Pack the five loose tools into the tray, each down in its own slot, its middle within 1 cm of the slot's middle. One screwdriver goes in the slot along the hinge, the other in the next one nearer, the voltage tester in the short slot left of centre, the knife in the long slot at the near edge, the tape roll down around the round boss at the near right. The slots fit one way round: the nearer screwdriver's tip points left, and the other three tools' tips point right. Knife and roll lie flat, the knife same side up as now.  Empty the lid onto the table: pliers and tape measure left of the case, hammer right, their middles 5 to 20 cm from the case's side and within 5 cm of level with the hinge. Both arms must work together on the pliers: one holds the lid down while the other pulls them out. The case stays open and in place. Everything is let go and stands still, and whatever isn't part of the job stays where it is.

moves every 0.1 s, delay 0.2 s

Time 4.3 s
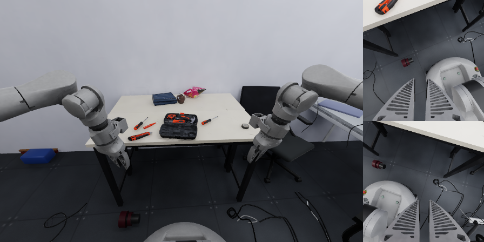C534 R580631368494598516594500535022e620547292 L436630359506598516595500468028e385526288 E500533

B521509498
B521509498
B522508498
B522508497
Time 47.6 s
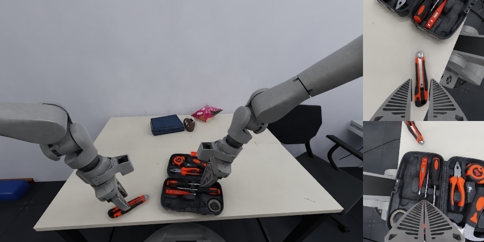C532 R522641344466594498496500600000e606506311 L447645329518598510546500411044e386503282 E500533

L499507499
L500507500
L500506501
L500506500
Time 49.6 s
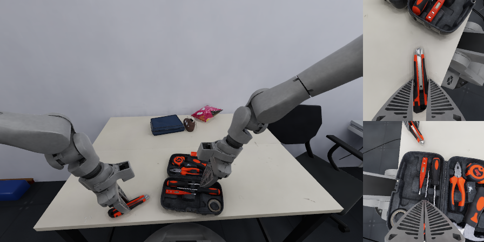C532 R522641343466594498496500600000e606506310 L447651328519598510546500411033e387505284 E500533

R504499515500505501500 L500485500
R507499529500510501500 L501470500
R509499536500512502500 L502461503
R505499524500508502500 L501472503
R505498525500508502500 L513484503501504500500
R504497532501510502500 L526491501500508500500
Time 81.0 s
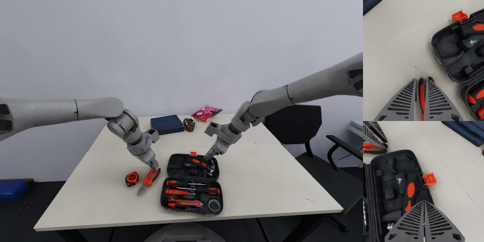C532 R532646387462591518543500590000e605523314 L467649376518595525582500443022e401525307 E500533

R503486498499513500500 L516479500502510499500
R502493497498517500514 L526493495501515498478
R502495496498519500514 L532497495501518498478
R503496496498519499512 L535501492500518498494
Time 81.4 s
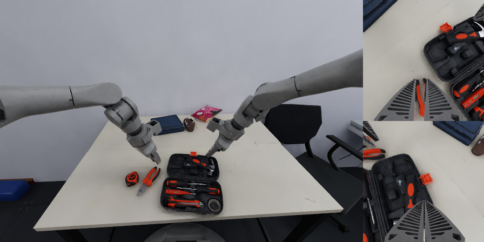C532 R534640386465591522554500584001e608519312 L472639375521595525576500435014e401520307 E500533

R503497495498519499500e504508497 L535501493500518498500
R503497495498519499500e504510497 L534501493501518498500
R506502490496519499500 L535500495501518498500
R505502491497518499500 L536500494501518497500
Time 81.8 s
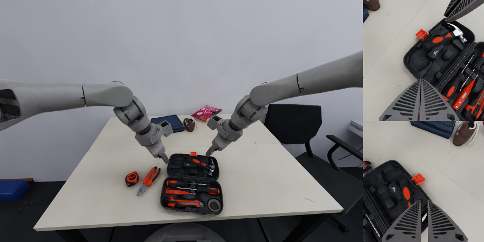C532 R535638386474592529575500566013e609520311 L485638373529594519558499418000e406520311 E500533

R503500494498518500500 L535499495501518497500
R502499495498519500500 L534499495501518498500
R502499495498519500500 L535499495501518498500
R501499495498518500500 L533499496501517498500
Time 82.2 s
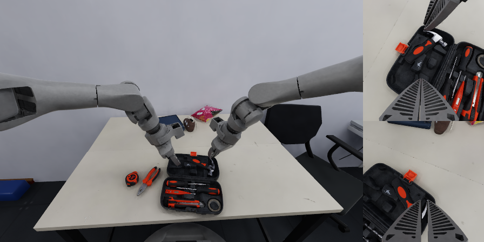C532 R539639384484593532590501544013e610522310 L499638371536592512535499406000e412519315 E500533

R500499496498515500500 L528499496501514498500
R499499497499512500500 L522500497501511498500e513505506
R499499497499511500500 L517503498501509499500e510507505
R498499496499510500500 L513507497500507499500
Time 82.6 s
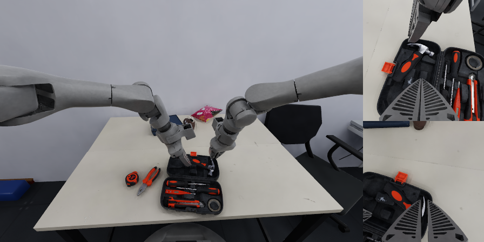C532 R541639383493594532598500521013e609523311 L511638369541591506514500401000e420518319 E500533

R498499497499508500500 L510508497500506499500
R498499497499507501500 L507507498500505500500
R497499497499506501500 L506506498499503500500
R497501497499504501500e494490505 L503504499
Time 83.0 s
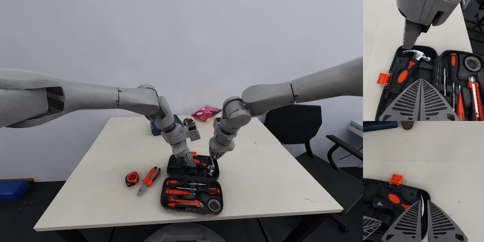C532 R542639382498595532600499508013e608523312 L516639369543590503504501400000e423520321 E500533

R497503498499503500500e493487505 L499503499
R497501502500503500500 L498502500
R498502502500503501500 L498502500
R501504498499503500500 L498502500
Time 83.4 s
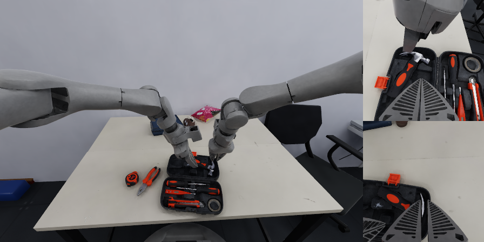C532 R542640381500595531600500502013e606522313 L518640369543590501502500400000e424521321 E500533

R501503497e496493502 L498502500
R500501498e497493502 L499502500
R498497502
R497498502
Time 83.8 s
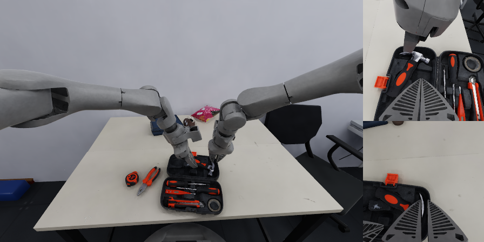C532 R542642380501595530600499499013e605521314 L518640369543590501502500400000e424521321 E500533

R497498501
R498499500
R498499500
hold
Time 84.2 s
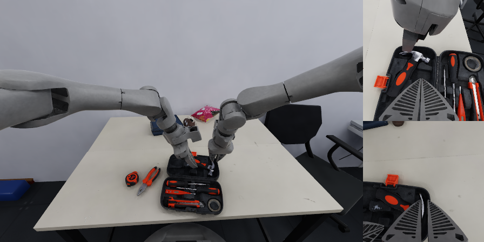C532 R542641381501595531600499499013e605520314 L517640369543590501502500400000e425521321 E500533

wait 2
R498504501 L500505500
R497509501 L499510500
R499508501 L499508500
R501508501 L500506501
R501508502e497497503 L500506502
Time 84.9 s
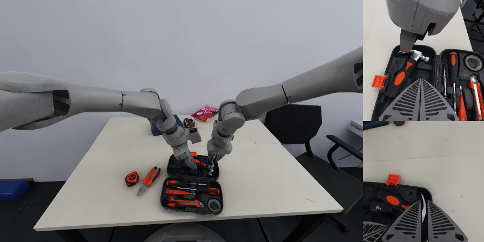C532 R541643381501595530600500499013e604521315 L517643368543590501502500400000e425522321 E500533

R502508501e496496503 L500506501
R502506501 L500504501
R502505502 L500503502
R503507500 L500503502
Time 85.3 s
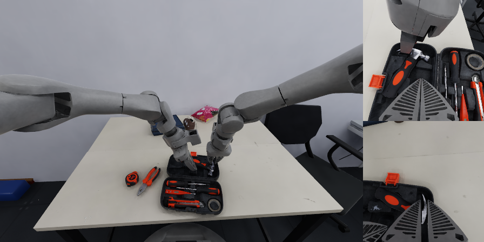C532 R540645381500595531600500499013e603521315 L517645368543590500502499400000e425523322 E500533

R504509499 L501503502
R504507500 L500502502
R504507500 L500502501
R504507499 L500503501
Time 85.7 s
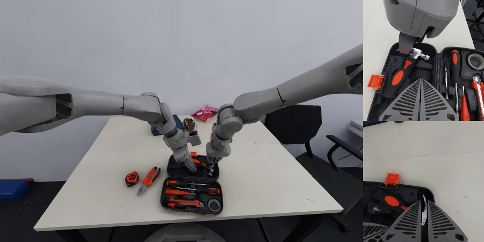C532 R540646381500595531600500499013e602521316 L517646368543590501502500400000e425524322 E500533

R504507499e499498502 L500502502
R504507499e498498502 L500501502
R500500500500500500500 L500500500 B500500500
R500500500
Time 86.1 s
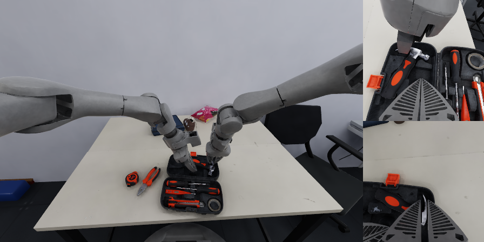C532 R540646382500595531600500499013e602521316 L517646368543590501502500400000e426524322 E500533

R502503499
R502502500
R502502500
R502502500
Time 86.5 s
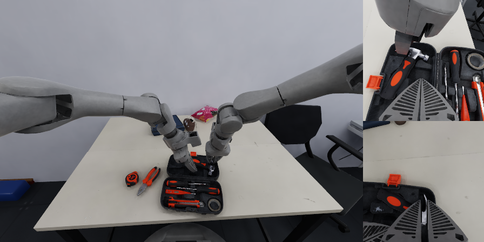C532 R539645382500595531600501498013e602521316 L517646368543590501502500400000e425524322 E500533

R502502500
R502502501
R501501501
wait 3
R502502501 L500501502
R504503501500499499500 L500501503500501500500
R503504501 L500501502
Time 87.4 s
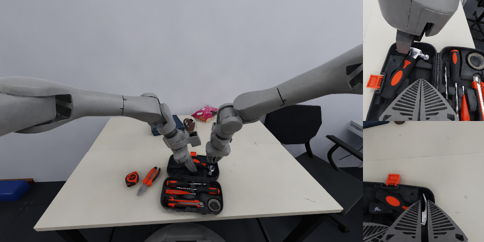C532 R540645382500595531600500498013e602521316 L517646368543591501502500400000e425524322 E500533

R502506500 L501502501
R501507499 L500502500
R502507499
R501506499 L500502500
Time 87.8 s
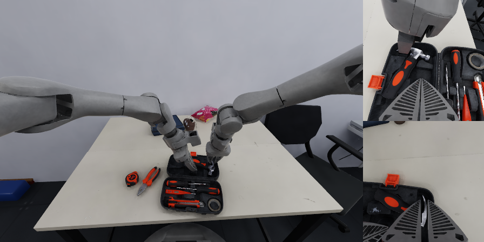C532 R540646382501595532600500499013e602521316 L517646369543590501502500400000e426524322 E500533

R501505499e497496502 L500502500
R501504499500500500487e498495502
R500500501500500501487
R499499501500501501492
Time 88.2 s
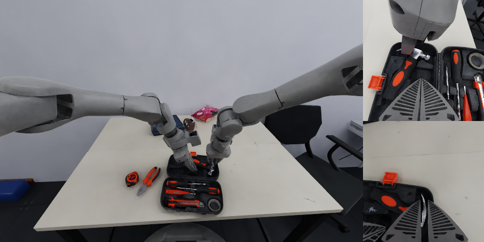C532 R541648382501595531600499500011e602522316 L517646369543590501502500400000e426524322 E500533

R499499501500501500492
R500500500500501500492
hold
hold
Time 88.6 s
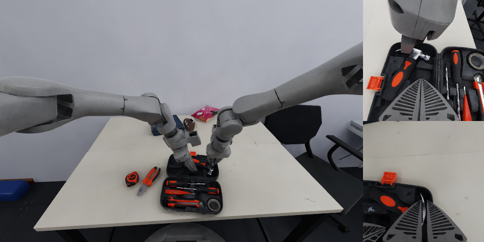C532 R541648382501595532600499499009e601521316 L517646369543590501501500400000e426524322 E500533

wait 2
R500500501
R500499501 L500501500
R500498501
R500497500
R500495500
R500494500
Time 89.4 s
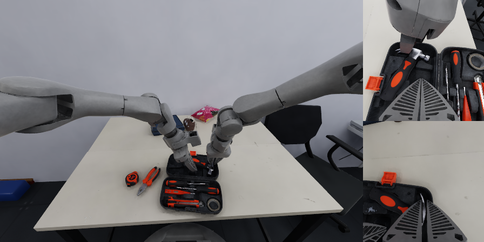C532 R541647382501595532600500499009e602520316 L517646369543590501501500400000e426524322 E500533

R500488500
R499481500
R507473500
R516469500
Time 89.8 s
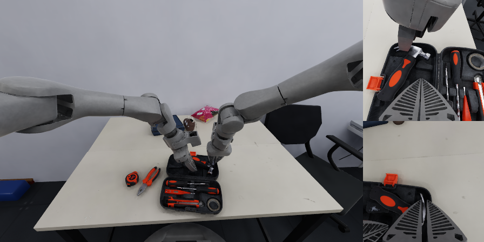C532 R541644382501595531600500499009e603518315 L517647369543590501501500400000e426524322 E500533

R514479500
R521492497500498500492 L500491500
R531499492499496500492 L500482500
R538499492499496500492 L500475501
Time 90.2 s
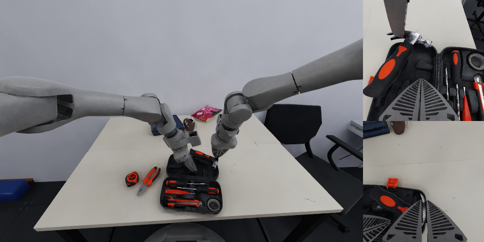C532 R545635382500595532600500499009e607513311 L517646369542591501501500400000e426524322 E500533

R522498497 L500483502
R521499492500494500492 L500482502
R527500487501488500492 L501478500
R534500483500487500492 L501474501
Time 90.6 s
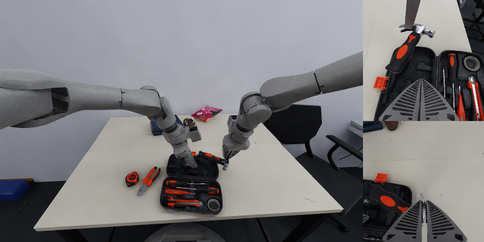C532 R557635379498595531600500504009e615512304 L517640369542591501501500400000e424520321 E500533

R533498485500488500492 L500474501500500500540
R533498485500488500492 L500474501500500500540
R533498484500487500492 L501474501500500500534
R533499484500487500492 L501483501500500500511
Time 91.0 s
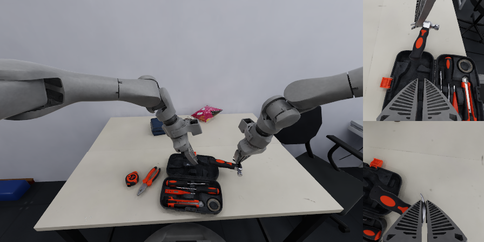C532 R569635373493595530597500522009e623512293 L517631369542591501501500400022e423515320 E500533

R533501485500487500492e516517467 L500492501500500500505e497501499
R530501487500488500492e513519470 L500498499e497504500
R519512491500495500492 L499502498
R509519497
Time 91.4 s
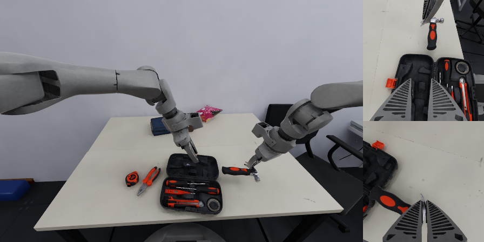C532 R582636366487595528591500541009e630516282 L517625369542591501501501400043e423513320 E500533

R505521498
R506517497
R504515498
R504513500
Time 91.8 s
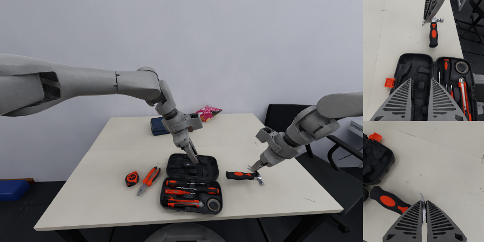C532 R585641365486595529590500543009e631520279 L517626369542591501501500400043e422513320 E500533

R503512500
R503509500
R503506501
R503505502
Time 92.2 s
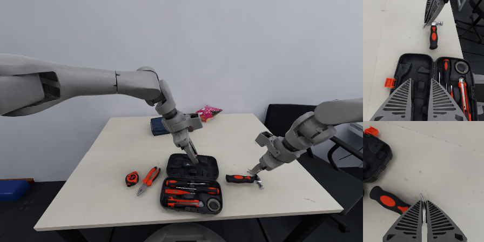C532 R585646364486595528590500543009e631521279 L517625369542591501501500400043e422513320 E500533

R502506502
R502505502
R502504502
R502504502
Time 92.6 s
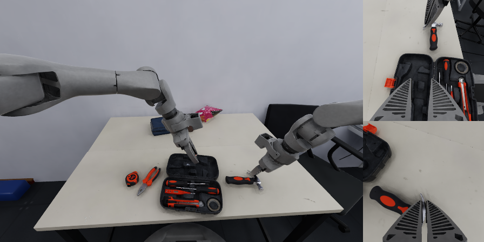C532 R585648364486595528590500543009e631521280 L517625369542591501501500400043e422513320 E500533

R502503502500499500514
R503501502500499499512
R503500503500500499511
R503501502
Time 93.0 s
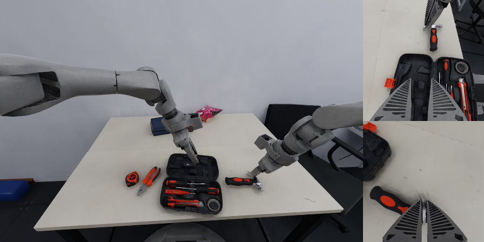C532 R585649364486595528590501544014e630522280 L517625369542591501501500400043e422513320 E500533

R502502500
R502501500
hold
hold
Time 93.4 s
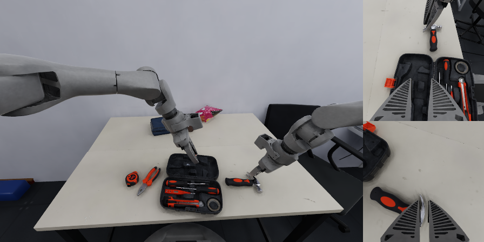C532 R586649364486595528590500544019e630521280 L517625369542591501501500400043e422513320 E500533

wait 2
R500486500
R500472500
R499463501
R499463501
R499463501501500500525
R499463501501500500525
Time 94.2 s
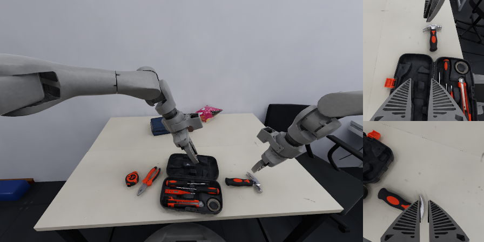C532 R586638364487595527590500544019e631519278 L517625369542591501501500400043e422513320 E500533

R499478500500500501514
R499492501
hold
hold
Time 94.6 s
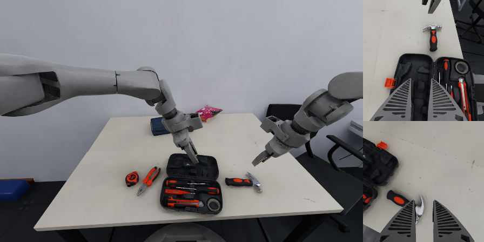C532 R586628365486595528590500544044e632517276 L517625369542591501501500400043e422513320 E500533

hold
hold
hold
hold
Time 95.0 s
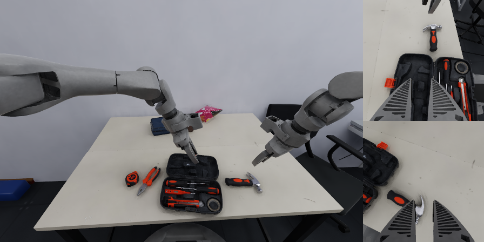C532 R586628365486595528590500544044e632517276 L517625369542591501501500400044e422513320 E500533

hold
hold
hold
hold
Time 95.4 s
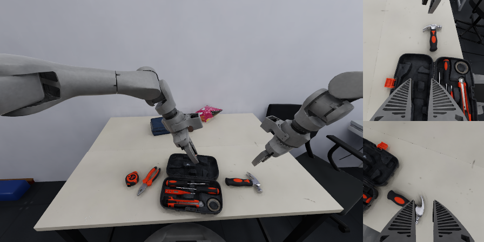C532 R586627365486595528590500544044e632517276 L517625369542591501501500400044e422513320 E500533

hold
hold
hold
hold
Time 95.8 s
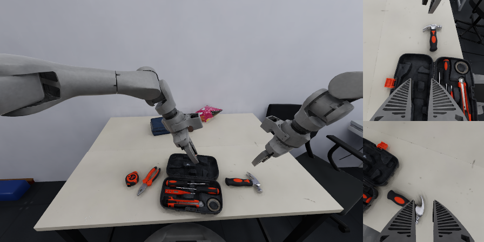C532 R586628365486595528590500544044e632517276 L517625369542591501501500400044e422513320 E500533

done
